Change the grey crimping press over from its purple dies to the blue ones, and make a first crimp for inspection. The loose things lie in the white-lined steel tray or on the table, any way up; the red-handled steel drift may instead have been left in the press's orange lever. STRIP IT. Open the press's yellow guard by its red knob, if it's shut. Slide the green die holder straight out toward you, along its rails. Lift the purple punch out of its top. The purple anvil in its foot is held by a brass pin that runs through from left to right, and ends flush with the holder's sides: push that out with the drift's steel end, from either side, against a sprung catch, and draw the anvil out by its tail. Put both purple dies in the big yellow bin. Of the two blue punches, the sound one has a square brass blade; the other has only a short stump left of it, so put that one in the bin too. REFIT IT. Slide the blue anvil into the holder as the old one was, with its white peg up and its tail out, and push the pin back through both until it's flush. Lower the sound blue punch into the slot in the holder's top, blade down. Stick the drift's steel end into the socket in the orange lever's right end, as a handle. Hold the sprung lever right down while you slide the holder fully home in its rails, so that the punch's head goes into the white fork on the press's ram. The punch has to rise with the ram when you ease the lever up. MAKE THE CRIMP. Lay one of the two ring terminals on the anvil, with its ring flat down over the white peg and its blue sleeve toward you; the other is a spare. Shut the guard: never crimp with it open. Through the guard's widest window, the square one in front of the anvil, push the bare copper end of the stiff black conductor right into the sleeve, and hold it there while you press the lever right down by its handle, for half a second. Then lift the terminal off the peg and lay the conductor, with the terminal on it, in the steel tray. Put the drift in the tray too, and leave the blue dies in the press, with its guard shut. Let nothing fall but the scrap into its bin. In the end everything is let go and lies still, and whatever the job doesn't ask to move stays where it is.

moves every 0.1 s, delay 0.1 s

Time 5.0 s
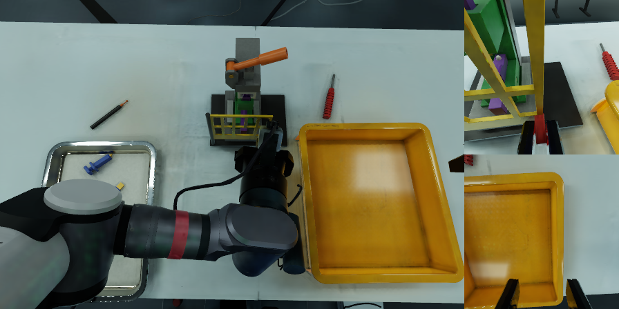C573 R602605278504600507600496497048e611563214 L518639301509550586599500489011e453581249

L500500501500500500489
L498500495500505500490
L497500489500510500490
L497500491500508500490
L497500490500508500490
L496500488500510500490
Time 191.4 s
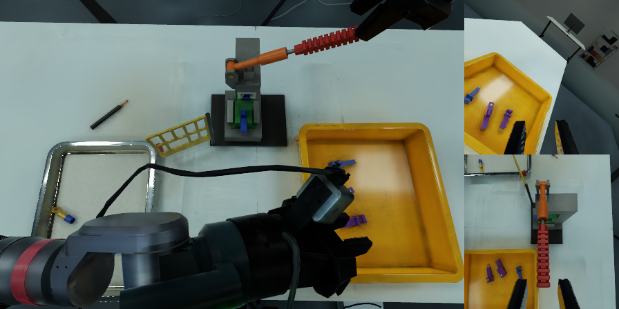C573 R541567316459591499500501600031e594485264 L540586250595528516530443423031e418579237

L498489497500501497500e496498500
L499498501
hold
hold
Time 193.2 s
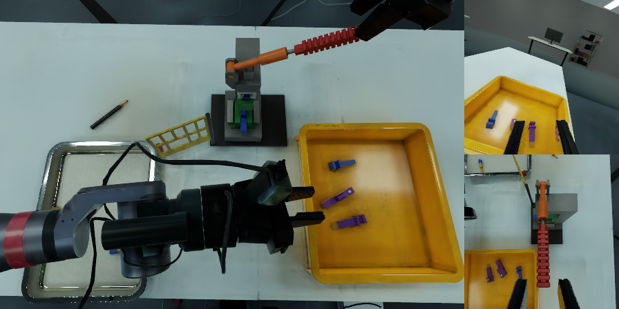C573 R541567316459591499500501600031e594485264 L530598262599508512514470406031e409572241

L466516529514497497500e491490505
L465512528514496497500e491490505
L466509526514496497500e493491504
L468507523512496498500e494492503
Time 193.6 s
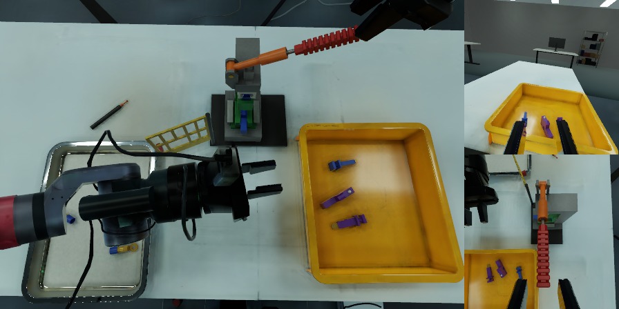C573 R541567316459591499500501600031e594485264 L517603274598499517517490402031e405568243

L473504519510496499500e495494503
L479502514508497499500e496495502
L487501508505499499500e498497501
L495501503e499499501
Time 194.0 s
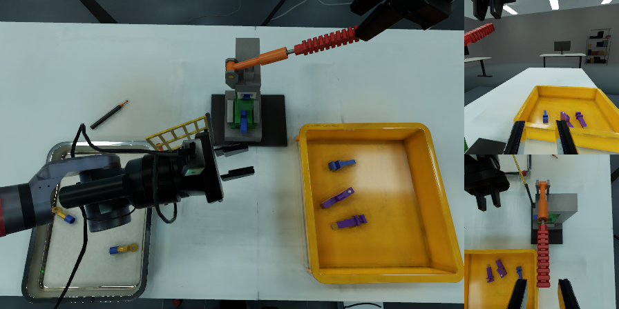C573 R541567316459591499500501600031e594485264 L507604281597494521521502402031e403566244

hold
hold
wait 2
L490509499500499502500e497499496
L465532494500497507500e489497487
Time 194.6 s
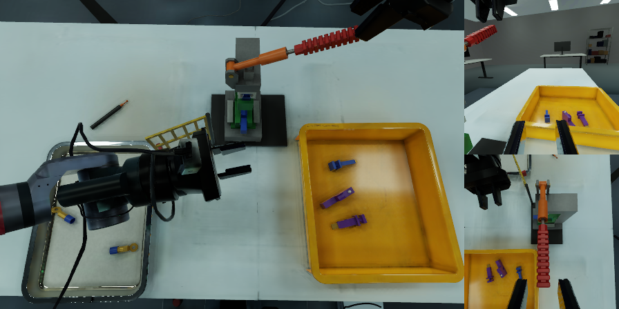C573 R541567316459591499500501600031e594485264 L506605281597493521522504402031e402565243

L431559481500496514500e481493475
L401575462498498520500e475488466
L383575441495501524500e473483462
L376563426492503524500e474479462
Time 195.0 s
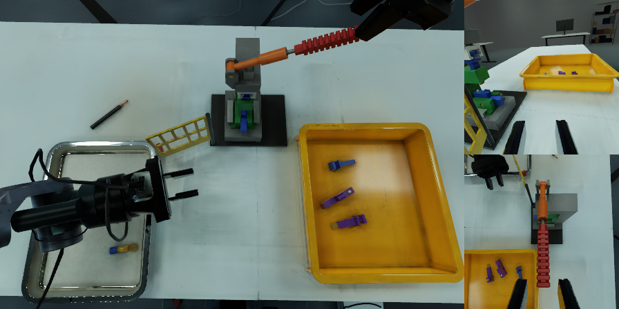C573 R541567316459591499500501600031e594485264 L476627270596514523522508403031e396562235

L383542420490504522500e479478467
L405523428490505517500e484480474
L440509452493504511500e491487485
L476502481497501504500e496494494
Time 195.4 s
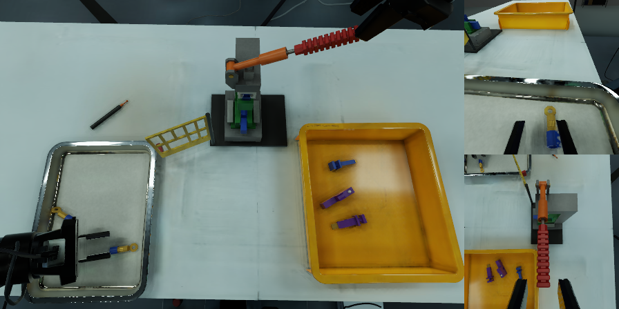C573 R541567316459591499500501600031e594485264 L434642242590542514515501401031e388554223

L496500496
L501501498
hold
hold
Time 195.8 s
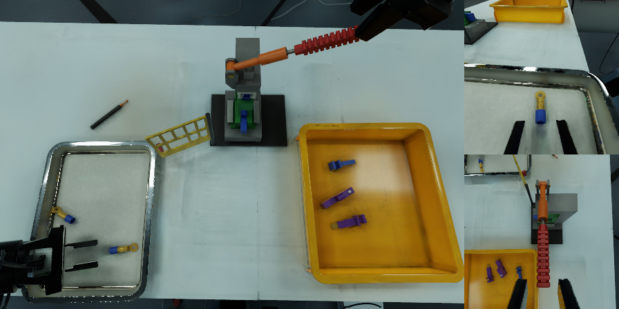C573 R541567316459591499500501600031e594485264 L430643239589543513514500401031e387553222

hold
L504504500
L508509501
L511511502
L511511503
L506506502
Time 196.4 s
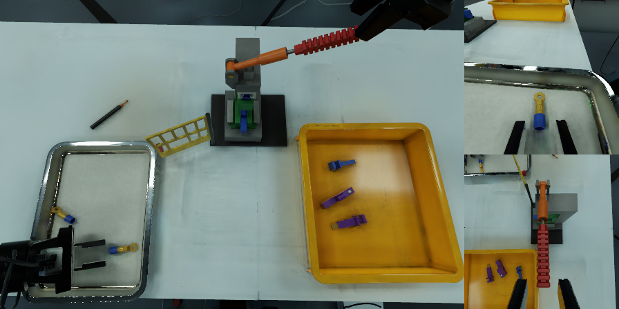C573 R541567316459591499500501600031e594485264 L433646240589543513514500401031e389556222

L505505502
L506506502
L508508502
L510509502
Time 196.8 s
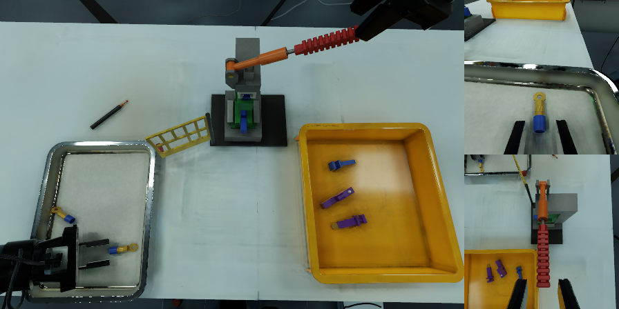C573 R541567316459591499500501600031e594485264 L434647240589544513514500401031e389557222

L509508502500500499469
L500500500500500500469
L500500500500500500482
L502502501
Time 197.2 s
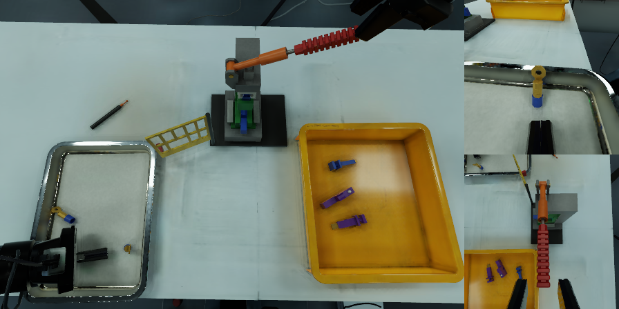C573 R541567316459591499500501600031e594485264 L433646239589544512514499401000e389556222

L502500501
hold
L500500501500500500532
L500500501500500500532
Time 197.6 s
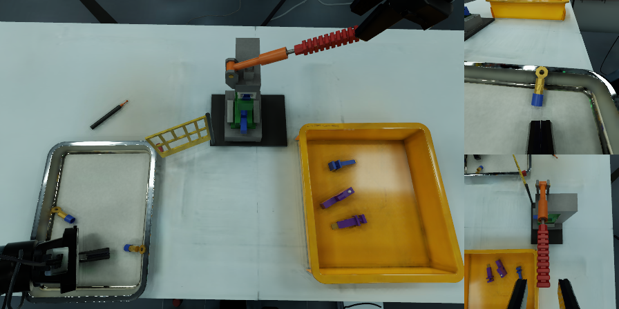C573 R541567316459591499500501600031e594485264 L434647239589544513514499401004e389557222

L500499501500500500523
L500499501500500500505
L499500501
hold
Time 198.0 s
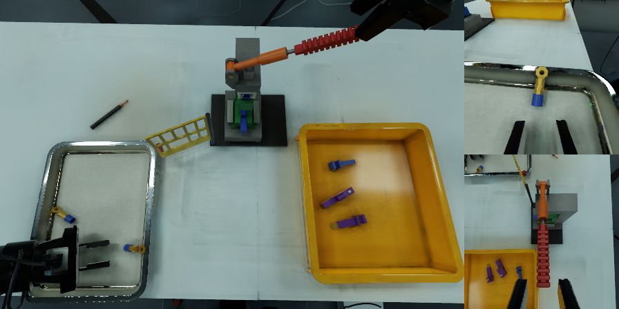C573 R541567316459591499500501600031e594485264 L434647239589544513514499401031e389557222

hold
hold
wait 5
L505496502500503500500e498496503
L514489506501509500500e495490509
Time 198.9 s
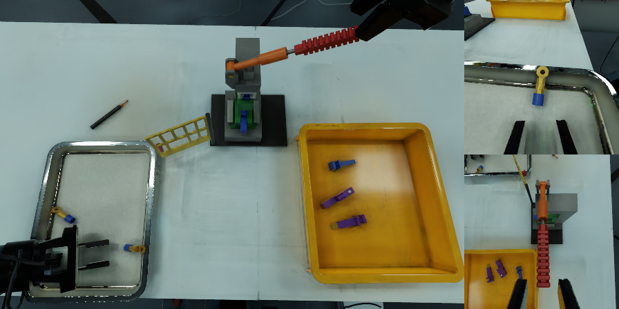C573 R541567316459591499500501600031e594485264 L434647239589544512514499401031e389556222

L514486509502510500500e494488511
L507492506501505500500e497493507
L501498501
hold
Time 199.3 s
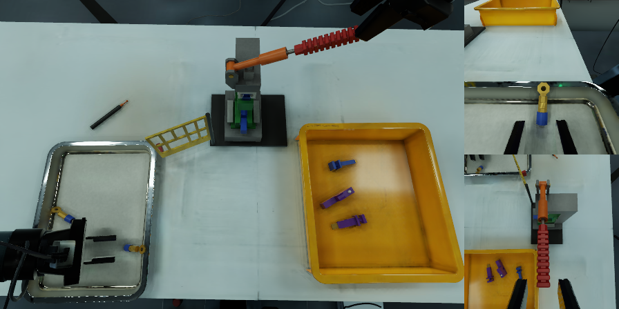C573 R541567316459591499500501600031e594485264 L439643242590543504504500400031e387553225

hold
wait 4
L503498500501501507500
L506496500501502514500
L507492498500502516500
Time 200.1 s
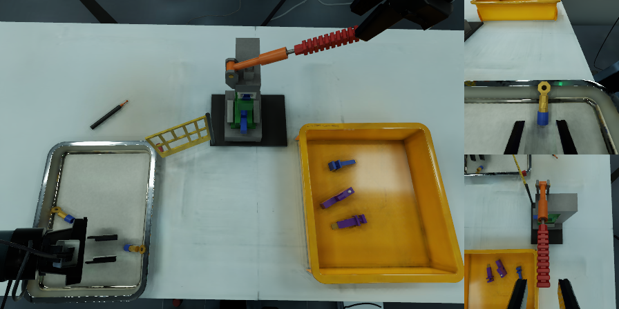C573 R541567316459591499500501600031e594485264 L439643242586550504504501400031e386549226

L508492497500502516500
L509496497501503516500
L509499499501503516500
L506499500501502509500
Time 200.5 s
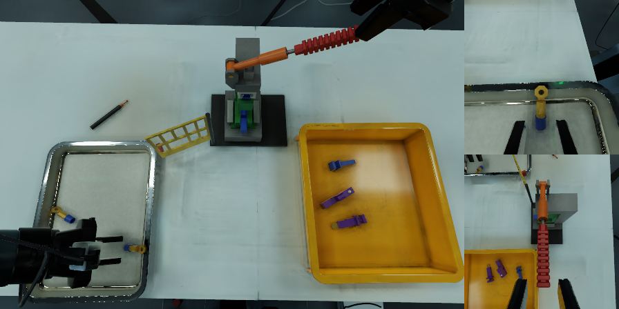C573 R541567316459591499500501600031e594485264 L442642241571570502501502400031e381537228

L506500501501501507500
L505504500501501510500
L508502500501502509500
L505501500501502506500
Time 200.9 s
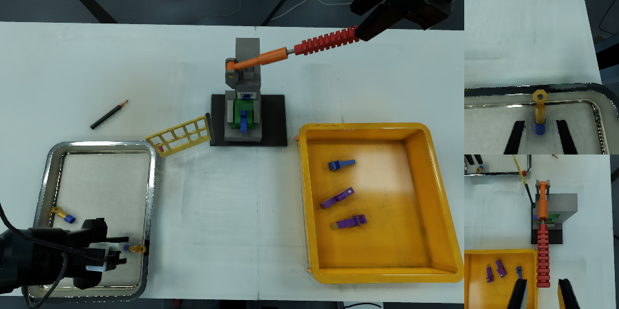C573 R541567316459591499500501600031e594485264 L444643241561579501499502400031e381534232

L504502501501501503500
L503503501
L504504500
L504504499
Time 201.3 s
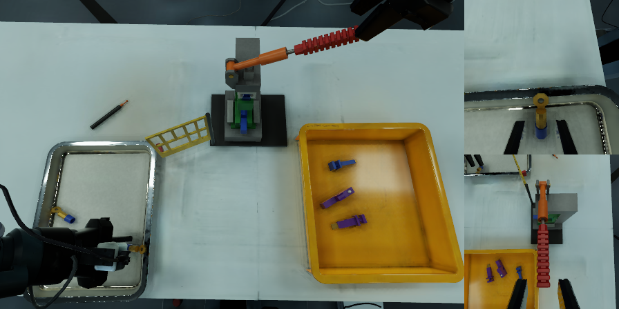C573 R541567316459591499500501600031e594485264 L446644241558582502498503400031e382534235

L503504500
L503504499500501501500
L502504500
L502502500
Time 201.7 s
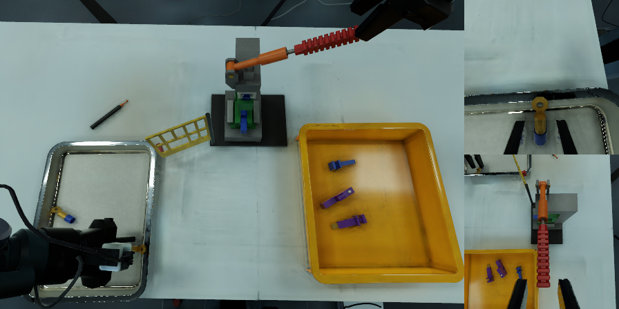C573 R541567316459591499500501600031e594485264 L447645241557582501498503400031e383536236

L502502500
L502503500
L502503500
L502503500
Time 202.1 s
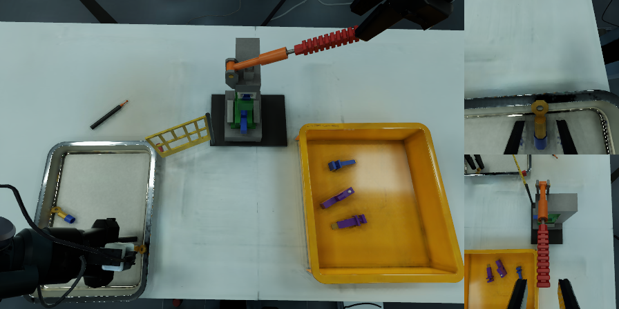C573 R541567316459591499500501600031e594485264 L447646241557582501497503400031e383536236

L502503500
L502502500
L501502500
L501503500
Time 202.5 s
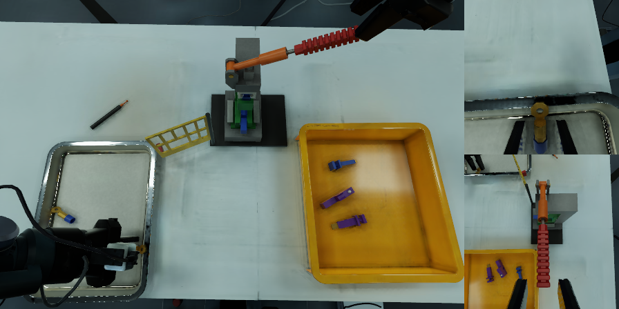C573 R541567316459591499500501600031e594485264 L448646241557582501497503400031e383537236

L502503500
L502503500
L502503500
L501502500
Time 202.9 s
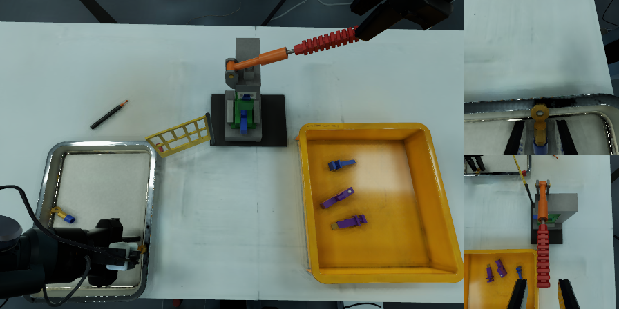C573 R541567316459591499500501600031e594485264 L448647241557582501497503400031e384538236

hold
hold
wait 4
L500500500500500500468
L500500500500500500468
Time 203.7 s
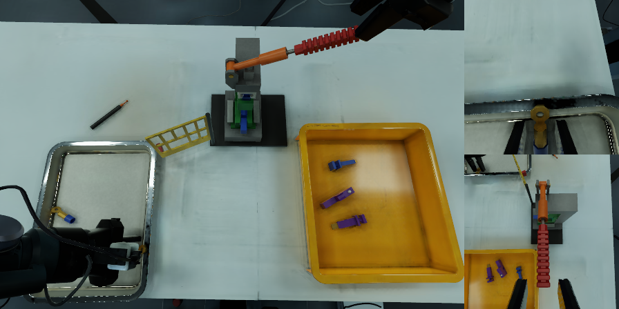C573 R541567316459591499500501600031e594485264 L449647241557582501497503400024e384539236

L500500500500500500482
L500500500500500500489
L500500500500500500489
L500500500500500500489
L497495500
L494490500
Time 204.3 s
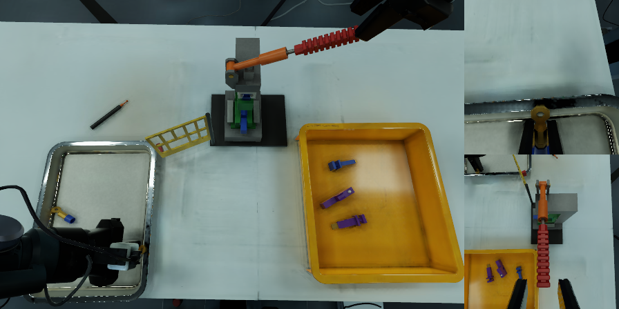C573 R541567316459591499500501600031e594485264 L449647241557582501497503400012e384538236

L494490500
L497489501
L498486501
L498489500
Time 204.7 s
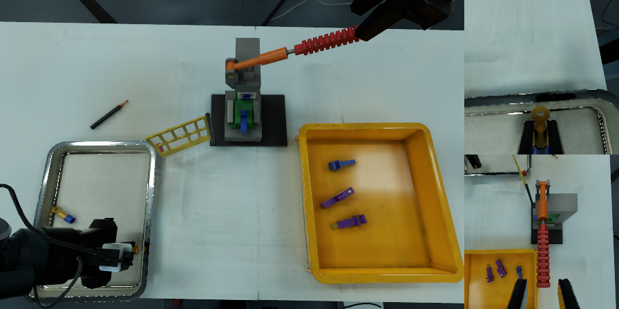C573 R541567316459591499500501600031e594485264 L447643241557582501497503400012e383534236

L498489500
L499486500
L499488501
L499488501
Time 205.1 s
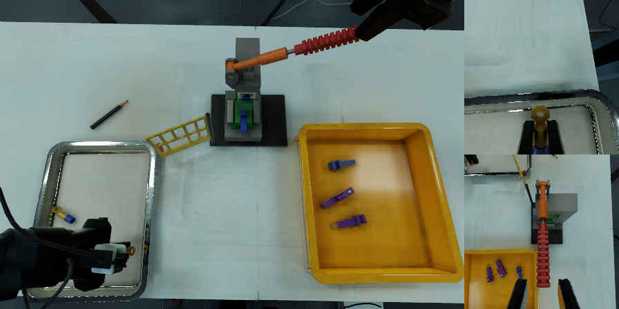C573 R541567316459591499500501600031e594485264 L446639241557582501497503400012e382530236

L499486500
L499488500
L499489500
L499487501
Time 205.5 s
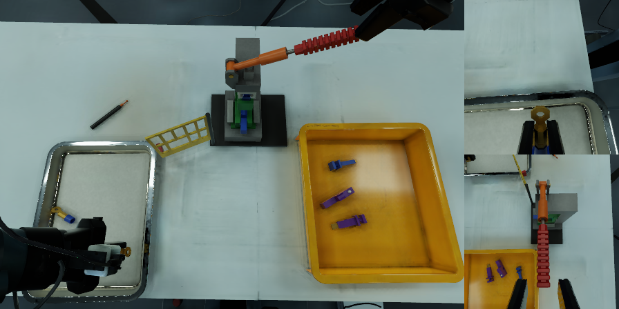C573 R541567316459591499500501600031e594485264 L446634241557582501497503400012e381525236

L499488501
L500494501
hold
hold
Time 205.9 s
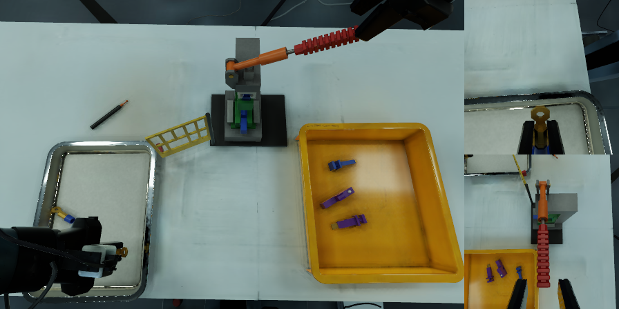C573 R541567316459591499500501600031e594485264 L446631241557582501497503400012e381522236

hold
L504499502499499499490e500501501
L515500506498495498490e501508503
L531501513498491495490e503519504
L547499518496487491490e504529505
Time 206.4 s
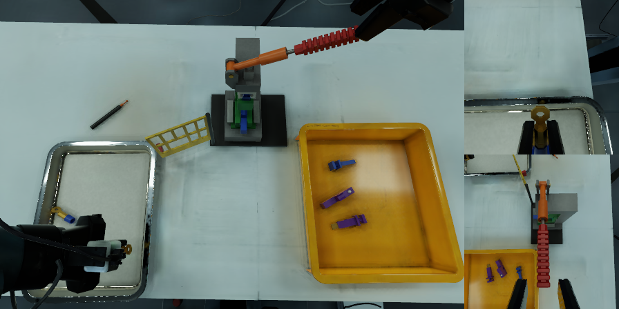C573 R541567316459591499500501600031e594485264 L450631243558581503503501400012e382525237

L559496522494482488490e507537504
L569490526492478485490e510543502
L575483530489474482490e514548499
L575476534486470480490e518551495
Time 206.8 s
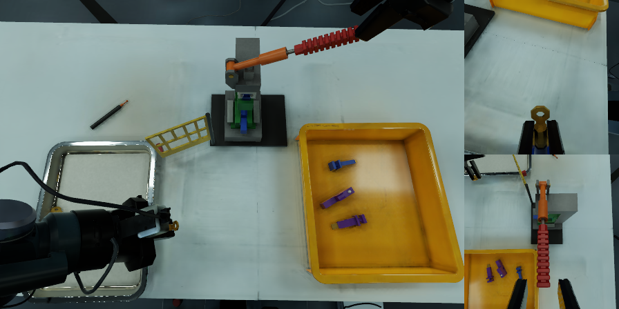C573 R541567316459591499500501600031e594485264 L474629254569571514530488405012e385539238

L571468538483466478490e521552489
L562463542480464476490e525551483
L550460545478463474490e528549478
L534460547477462474490e530544475
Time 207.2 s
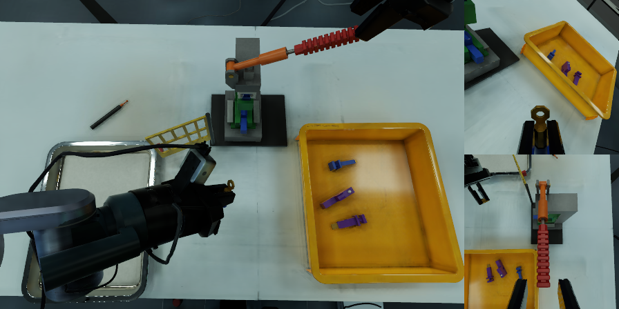C573 R541567316459591499500501600031e594485264 L501616270577554534562451438012e394560234

L519463546476463474490e531539472
L505469544476465475490e531533471
L494477539477468477490e529527473
L488483533480472480490e527521475
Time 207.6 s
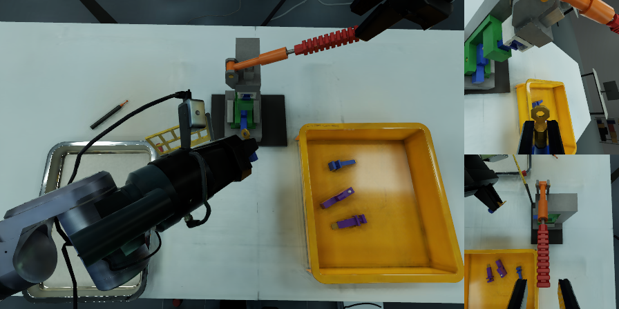C573 R541567316459591499500501600031e594485264 L507602289570543557555417494012e406574223

L485489526484476483490e523515479
L486493518488482487490e517510484
L490497510493490493490e510506490
L496499504497496497490e504502495
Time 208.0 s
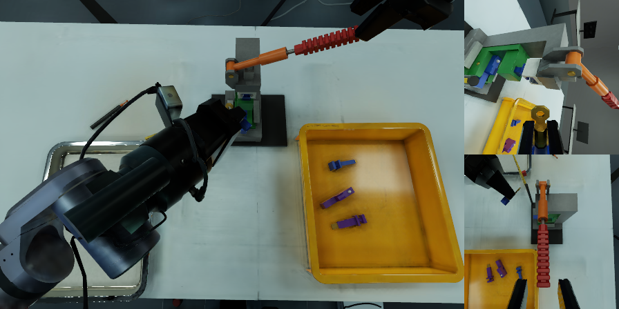C573 R541567316459591499500501600031e594485264 L502598298560542568533410527012e414580216

hold
hold
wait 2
R504500502501500500500e502500499
R514499508505501499500e507498494
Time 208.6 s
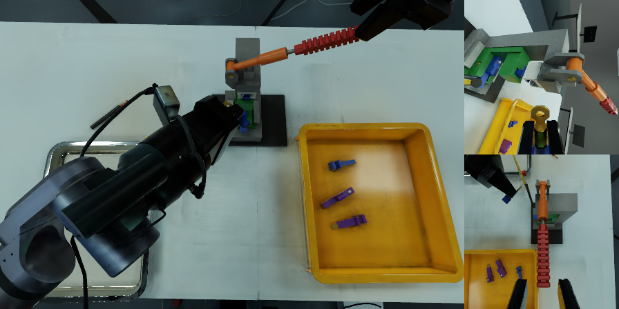C573 R541567316459591499500500600031e594485264 L501598298560542568531409529012e415581215

R529498515510502498500e513496487
R543496519515503497500e519496480
R554496521518503496500e525497473
R560496519520503496500e529501469
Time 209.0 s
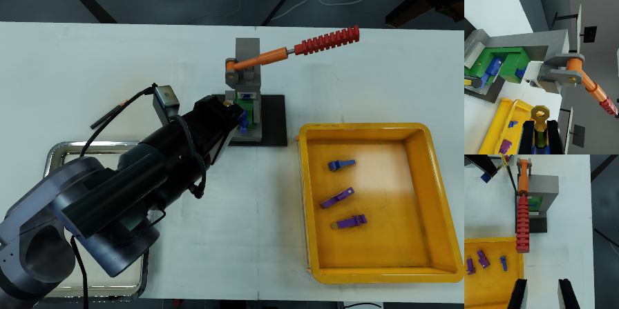C573 R554566323463591516502483599031e600484257 L501598299560542568531409529012e415581215

R563498516522503497500e531505464
R561501510523502497500e533512462
R554506504522500497500e533520461
R541512499522498499500e531528463
